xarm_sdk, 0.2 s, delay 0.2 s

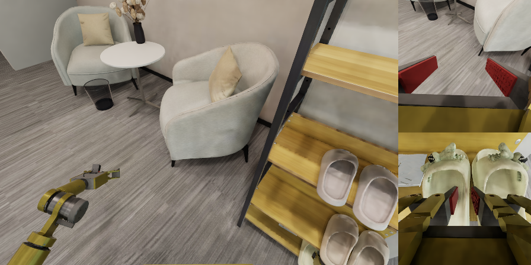R 301 -628 158, 51 -42 -75, -63 -78 1, 25. L 565 409 538, 74 -1 -67, 0 -100 1, 83. Base. Camera 61 -1 1280, 71 -1 -70, -1 -100 0
right.set_servo_cartesian([300.8, -628.3, 157.5, 179.2, -41.2, -38.4])
right.set_gripper_position(254)
left.set_servo_cartesian([564.8, 409.4, 538.3, 178.8, -47.7, 1.1])
left.set_gripper_position(850)
base.move(0.0, 0.0, 0.0)

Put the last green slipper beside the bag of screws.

right.set_servo_cartesian([292.4, -618.9, 161.8, 179.3, -41.4, -38.5])
right.set_gripper_position(264)
left.set_servo_cartesian([565.9, 408.0, 541.0, 178.8, -48.0, 0.9])
